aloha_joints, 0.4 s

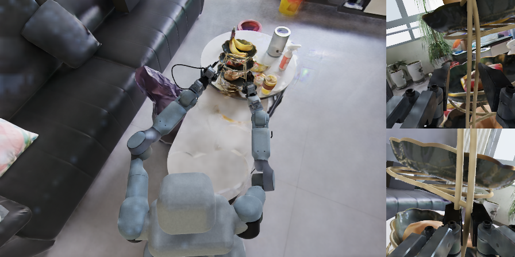R joints -22 62 23 60 13 10 -18, 823 -363 219, 95 20 23, 13 -94 30, 8. L joints -18 -87 47 -45 -57 -6 0, 824 -214 323, 72 -68 13, -63 -72 -28, 32. Camera -83 -26 1213, 48 -1 -87, -5 -100 -2
[-0.310, -1.510, 0.821, -0.794, -0.992, -0.110, 0.005, 0.31, -0.390, 1.088, 0.402, 1.048, 0.230, 0.177, -0.322, 0.08]

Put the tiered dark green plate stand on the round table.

[-0.286, -1.294, 0.761, -1.170, -1.126, 0.129, -0.072, 0.49, -0.347, 1.085, 0.400, 1.023, 0.250, 0.079, -0.351, 0.00]
